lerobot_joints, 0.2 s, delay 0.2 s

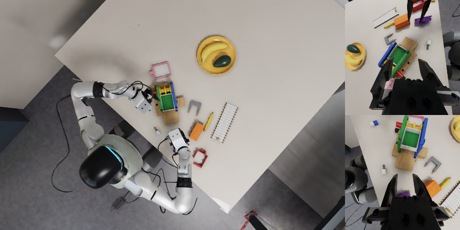R joints -45 -82 57 -26 61 25 28, 253 -95 102, 27 65 -71, 94 -33 5, 37. L joints -53 76 -46 -25 -41 30 -48, 270 63 148, 21 -67 -71, -96 1 -29, 61. Camera 266 -65 1327, 3 3 -100, 71 -70 0
{"right_j1.pos": -44.9, "right_j2.pos": -82.0, "right_j3.pos": 56.8, "right_j4.pos": -26.2, "right_j5.pos": 60.6, "right_j6.pos": 25.3, "right_j7.pos": 28.1, "right_grip.pos": 45, "left_j1.pos": -53.1, "left_j2.pos": 75.7, "left_j3.pos": -46.1, "left_j4.pos": -25.3, "left_j5.pos": -41.0, "left_j6.pos": 29.9, "left_j7.pos": -47.6, "left_grip.pos": 74}

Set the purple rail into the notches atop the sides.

{"right_j1.pos": -50.2, "right_j2.pos": -88.6, "right_j3.pos": 59.3, "right_j4.pos": -23.8, "right_j5.pos": 47.3, "right_j6.pos": 26.5, "right_j7.pos": 49.7, "right_grip.pos": 56, "left_j1.pos": -53.2, "left_j2.pos": 75.7, "left_j3.pos": -45.9, "left_j4.pos": -25.5, "left_j5.pos": -41.2, "left_j6.pos": 30.1, "left_j7.pos": -47.6, "left_grip.pos": 73}
